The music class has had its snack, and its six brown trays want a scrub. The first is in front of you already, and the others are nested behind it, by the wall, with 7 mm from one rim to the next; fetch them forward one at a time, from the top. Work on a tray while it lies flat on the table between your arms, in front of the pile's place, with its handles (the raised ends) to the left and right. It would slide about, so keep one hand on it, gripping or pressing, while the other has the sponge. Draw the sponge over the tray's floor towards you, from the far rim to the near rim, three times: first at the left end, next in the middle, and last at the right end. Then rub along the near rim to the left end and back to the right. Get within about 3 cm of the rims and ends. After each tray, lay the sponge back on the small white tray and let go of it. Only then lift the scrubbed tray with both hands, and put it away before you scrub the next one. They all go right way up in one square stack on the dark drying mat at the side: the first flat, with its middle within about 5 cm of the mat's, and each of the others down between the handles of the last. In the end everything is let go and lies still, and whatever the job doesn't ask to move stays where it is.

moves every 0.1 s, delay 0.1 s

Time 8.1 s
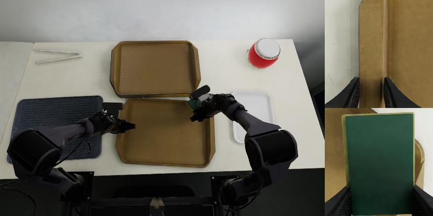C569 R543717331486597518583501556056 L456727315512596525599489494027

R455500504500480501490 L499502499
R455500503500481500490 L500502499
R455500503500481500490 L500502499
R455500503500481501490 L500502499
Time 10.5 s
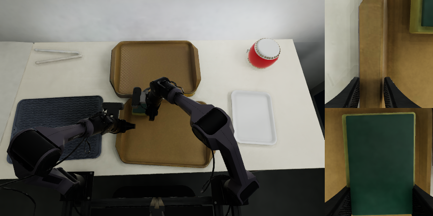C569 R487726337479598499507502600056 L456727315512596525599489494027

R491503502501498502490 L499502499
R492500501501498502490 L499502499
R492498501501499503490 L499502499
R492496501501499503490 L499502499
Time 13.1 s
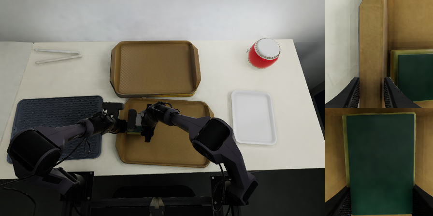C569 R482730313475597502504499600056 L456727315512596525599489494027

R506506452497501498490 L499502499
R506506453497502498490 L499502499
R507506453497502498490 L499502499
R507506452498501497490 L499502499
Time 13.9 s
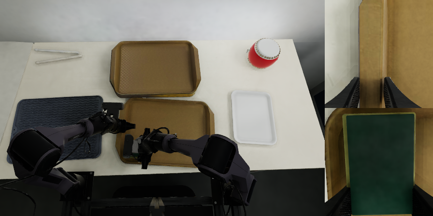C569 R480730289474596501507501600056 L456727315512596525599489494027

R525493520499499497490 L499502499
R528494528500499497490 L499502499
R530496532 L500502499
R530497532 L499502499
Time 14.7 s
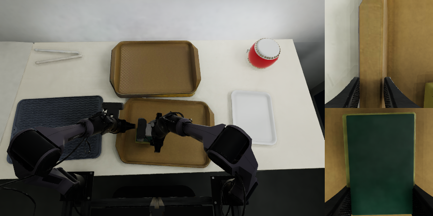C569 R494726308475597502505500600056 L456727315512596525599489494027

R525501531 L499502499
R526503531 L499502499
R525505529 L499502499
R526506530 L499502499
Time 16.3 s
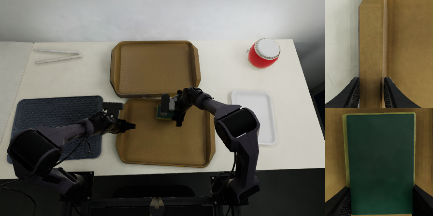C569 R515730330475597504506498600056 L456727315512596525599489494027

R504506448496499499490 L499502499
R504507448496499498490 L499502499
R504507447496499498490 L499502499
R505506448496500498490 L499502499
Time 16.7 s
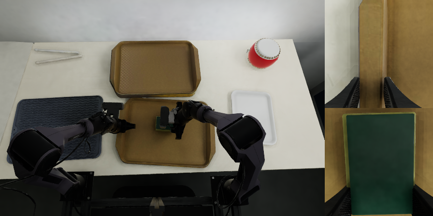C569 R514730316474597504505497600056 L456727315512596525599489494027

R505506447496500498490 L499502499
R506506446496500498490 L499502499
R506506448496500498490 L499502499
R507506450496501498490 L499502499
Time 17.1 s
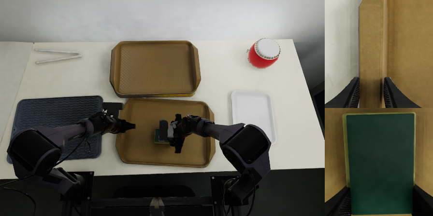C569 R513730302474597504504497600056 L456727315512596525599489494027

R507506453496501498490 L499502499
R508506457496501497490 L499502499
R508506463496501497490 L499502499
R508506472496501497490 L499502499
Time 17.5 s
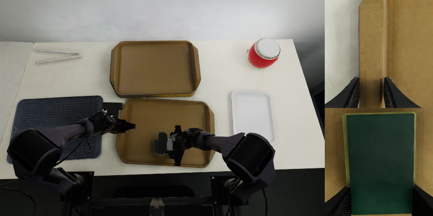C569 R512731291474597504505497600056 L456727315512596525599489494027

R509502481496500498490 L499502499
R509498487496500498490 L499502499
R509489489496500497490 L499502499
R508480491497501497490 L499502499
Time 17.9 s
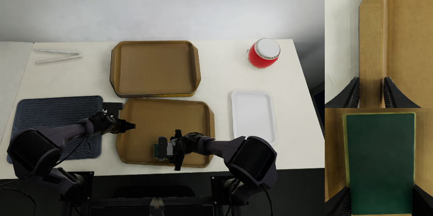C569 R512729288474597502506499600056 L456727315512596525599489494027

R507485493498500498490 L499502499
R505492496 L499502499
R504498496 L499502499
R504499497 L499502499
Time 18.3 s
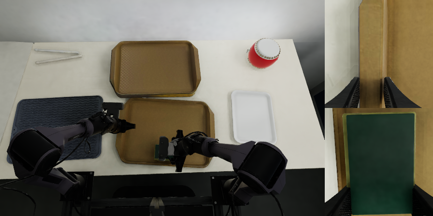C569 R513726286475597501506500600056 L456727315512596525599489494027

R503500497 L499502499
R503500497 L499502499
R503500498 L499502499
R503500498 L499502498
R503501498 L499502498
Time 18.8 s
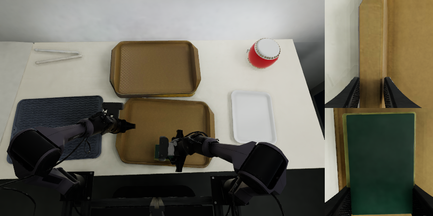C569 R513725286475597501505501600056 L456727315512596525599489494027

R502501499 L499502499
R502501499 L499502499
R502501499 L499502499
R502501499 L499502498
L499502498
L499502499
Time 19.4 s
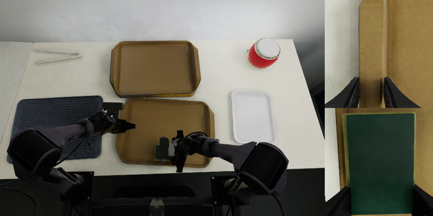C569 R514725286476597500505501600056 L456727315512596525599489494027

L499502499
R508501513 L499502498
R516502525500502499490 L499502498
R518503530 L499502499
R518503533500502500490 L499502499
R519503536500502501490 L499502498
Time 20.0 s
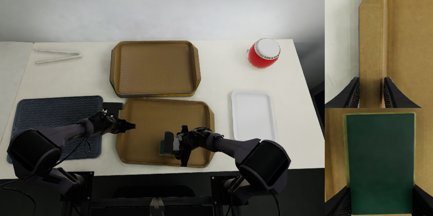C569 R520726294477597501507500600056 L456727315512596525599489494027

R517503534 L499502498
R517502534499502501490 L499502499
R518501535499503500490 L499502498
R518501533 L499502498
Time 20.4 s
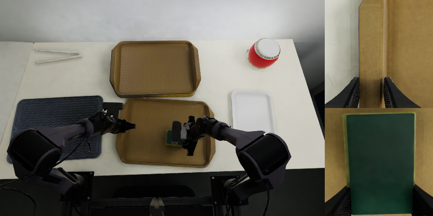C569 R527726305476597502511501599056 L456727315512596525599489494027

R519502534500502500490 L499502499
R521503536500501500490 L499502498
R519503534500501500490 L499502498
R520504535500501500490 L499502498
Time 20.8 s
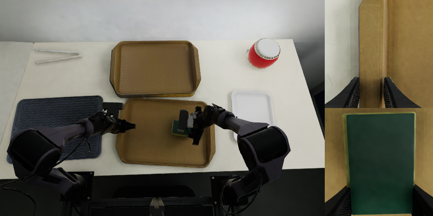C569 R534726316476597503515501599056 L456727315512596525599489494027

R521505535500501500490 L499502499
R520505533500501500490 L499502498
R521506534500501500490 L499502499
R521507536499502499490 L499502498
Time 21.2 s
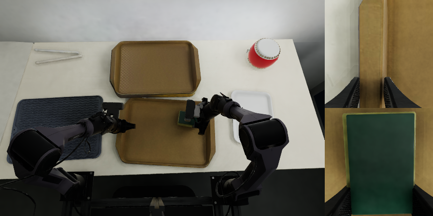C569 R542728326476597504518500598056 L456727315512596525599489494027

R520507534 L499502498
R513510521 L499502499
R506514510 L499502498
R501512488 L499502498
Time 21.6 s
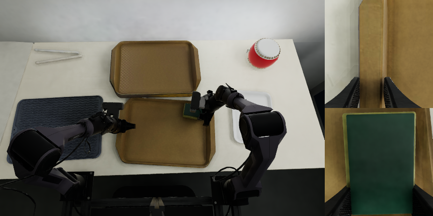C569 R547730334477597503519502598056 L456727315512596525599489494027

R500507474 L499502499
R500505465 L499502498
R499505458 L499502498
R498506453 L499502498
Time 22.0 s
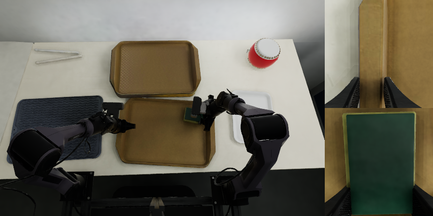C569 R547730326477597506520499598056 L456727315512596525599489494027

R498506454 L499502498
R498506453 L499502498
R498506452 L499502498
R498506454 L499502498
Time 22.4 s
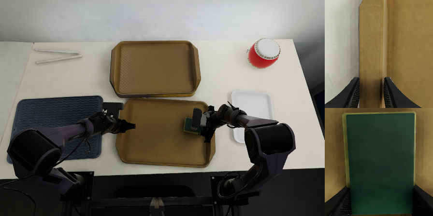C569 R547730313477597506520498598056 L456727315512596525599489494027

R498505454 L499502498
R498505453 L499502498
R499505455 L499502498
R499505454497500500490 L499502498
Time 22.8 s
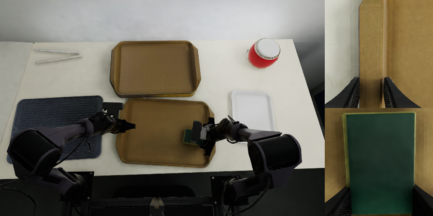C569 R545731300477597507520498598056 L456727315512596525599489494027

R500505451497500500490 L499502498
R500505453497499500490 L499502498
R486504469497498500490 L499502498
R471504484497497500490 L499502498
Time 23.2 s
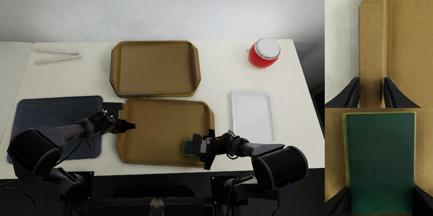C569 R544731288476597507519498598056 L456727315512596525599489494027

R463504492497498500490 L499502498
R458504495496498500490 L499502498
R456503498497499500490 L499502498
R457503499498499499490 L499502498
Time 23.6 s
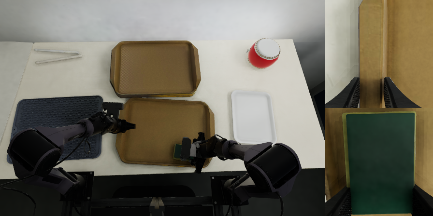C569 R531731286475597504515500599056 L456727315512596525599489494027

R457504500498498499490 L499502498
R457503501 L499502498
R457503501499498499490 L499502498
R456503500499498499490 L499502498
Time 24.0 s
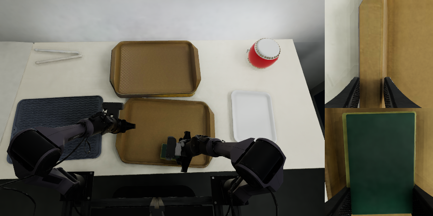C569 R517731287475597503513500599056 L456727315512596525599489494027

R456503500499498499490 L499502498
R457504500499498499490 L499502498
R457504500499497499490 L499502498
R456504500500497499490 L499502498
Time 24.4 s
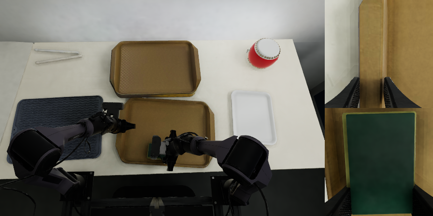C569 R502731288475597502510501599056 L456727315512596525599489494027

R457504500 L499502498
R457503500500498499490 L499502499
R456503500499497499490 L499502498
R457504500499497499490 L499502498
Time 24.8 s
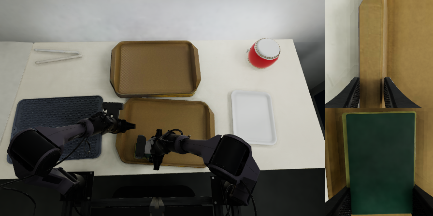C569 R488730289475597501507501600056 L456727315512596525599489494027

R471504500 L499502498
R486504499 L499502498
R510505499500501499490 L499502498
R527504499 L499502498
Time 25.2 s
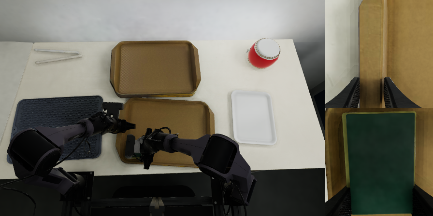C569 R482731289476597500506502600056 L456727315512596525599489494027

R538504498500502499490 L499502498
R544505498499503499490 L499502499
R546505498499503499490 L499502498
R546505499499503499490 L499502498
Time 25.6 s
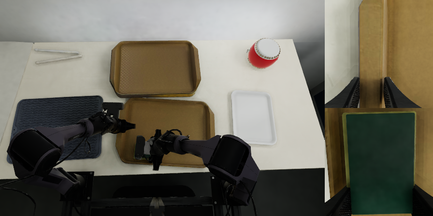C569 R495730288476597501507501600056 L456727315512596525599489494027

R546506498499503499490 L499502498
R547506498499503499490 L499502498
R546506498499503499490 L499502498
R546506498499503499490 L499502498
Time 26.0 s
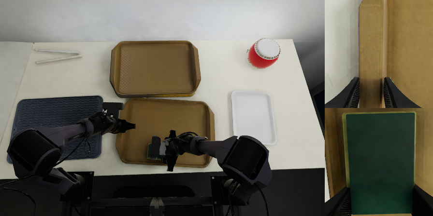C569 R509731287475597501510501599056 L456727315512596525599489494027

R546505498500503499490 L499502498
R546505497500503498490 L499502498
R547505497500503498490 L499502498
R547505497499504499490 L499502498
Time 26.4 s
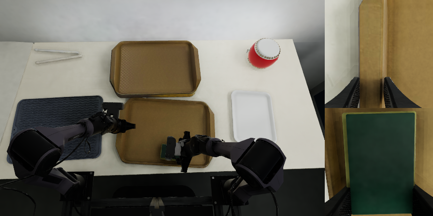C569 R523731287475597502513501599056 L456727315512596525599489494027

R546505498499503499490 L499502498
R546504498499503499490 L499502498
R543504497 L499502498
R538504495499502499490 L499502498
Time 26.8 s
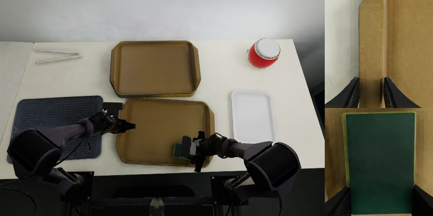C569 R538731287475597504517500598056 L456727315512596525599489494027

R531504495 L499502498
R521504496 L499502498
R512501496 L499502498
R506498496 L499502498
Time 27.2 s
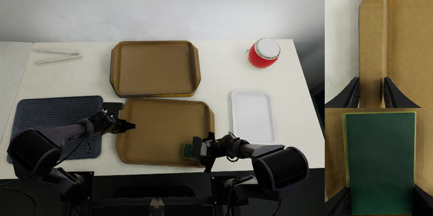C569 R545731287475597504519500598056 L456727315512596525599489494027

R502487499 L499502498
R499477500 L499502498
R498481502 L499502498
R499489502 L499502498
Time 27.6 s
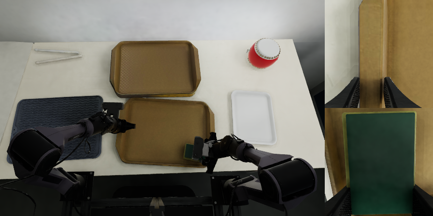C569 R546726286476597503519501598056 L456727315512596525599489494027

R499496503 L499502498
R498498504 L499502498
R498498504 L499502498
R498498504 L499502498
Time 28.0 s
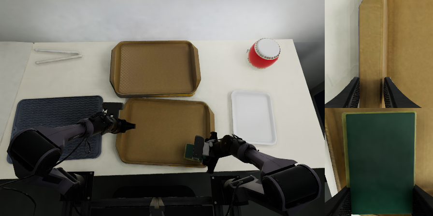C569 R546725286476597503519502598056 L456727315512596525599489494027

R498499503 L499502498
R499499502 L499502498
L499502498
L499502498
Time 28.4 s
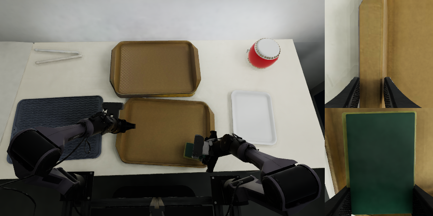C569 R545725286476597503519502598056 L456727315512596525599489494027

L499502498
L499502498
L499502498
R505489503500506499490 L499502498
R509477505500512499490 L499502498
R520479511500516500490 L499502498
R529487514499517500490 L499502498
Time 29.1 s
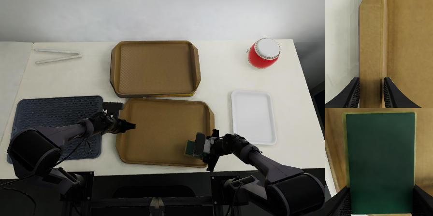C569 R548720288477597506529501596056 L456727315512596525599489494027

R534495518500516500490 L499502498
R535497520500514500490 L499502498
R535499521501513499490 L499502498
R535501519500513499490 L499502498
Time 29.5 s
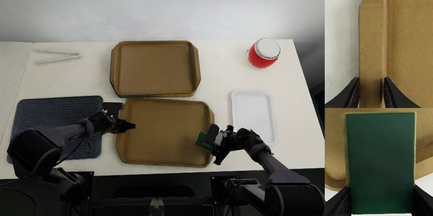C569 R559718295478597511547501588056 L456727315512596525599489494027

R536502519499513500490 L499502498
R536502519499513500490 L499502498
R536502519499513500490 L499502498
R535503518499513500490 L499502498
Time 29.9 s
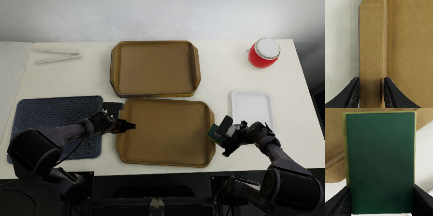C569 R572718302481597514562500579056 L456727315512596525599489494027

R535504518499513500490 L499502498
R535505518499513500490 L499502498
R535505519500514500490 L499502498
R536506519500514500490 L499502498
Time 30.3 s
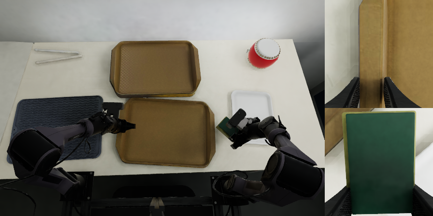C569 R584718308483597517573501569056 L456727315512596525599489494027

R536506519500515500490 L499502498
R537506520500515500490 L499502498
R537506521500516500490 L499502498
R537506521500516500490 L499502498
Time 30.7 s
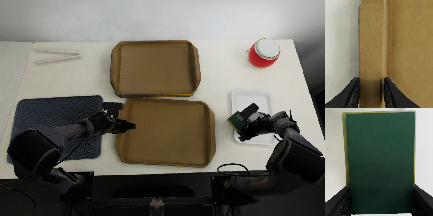C569 R595720315486597520583501556056 L456727315512596525599489494027

R536506519500515500490 L499502498
R532505516500514500490 L499502498
R526505512500511500490 L499502498
R518509508499508500490 L499502498
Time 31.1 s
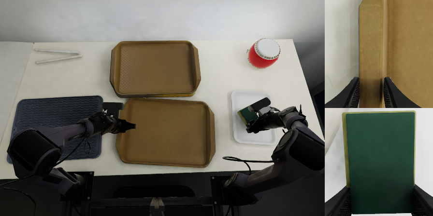C569 R606721321489597522591500542056 L456727315512596525599489494027

R513513505499506500490 L499502498
R510514504499505500490 L499502498
R509513504500504500490 L499502498
R509510504501503499490 L499502498
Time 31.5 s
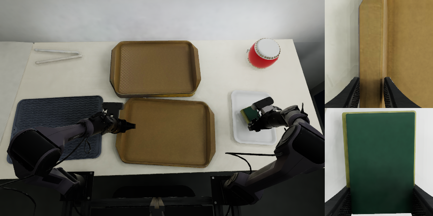C569 R609724321489597520592502538056 L456727315512596525599489494027

R507509503 L499502498
R505510503 L499502498
R504510503 L499502498
R503509502 L499502498
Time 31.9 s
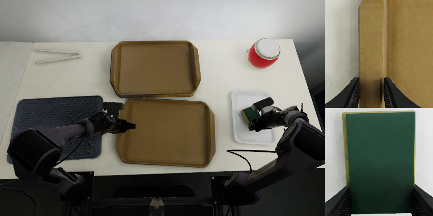C569 R610726322490597521593502537056 L456727315512596525599489494027

R503508501 L499502498
R502506500501501500539 L499502498
R502505500500501500539 L499502498
R501504500500502500531 L499502498
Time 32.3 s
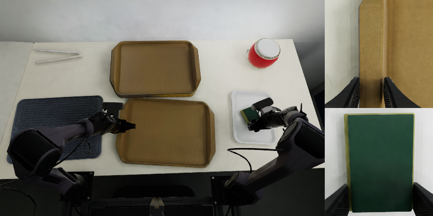C569 R610727322490597521593501537083 L456727315512596525599489494027

R501504499500502500511 L499502498
R502504500 L499502498
R501504499 L499502498
R500503499 L499502498
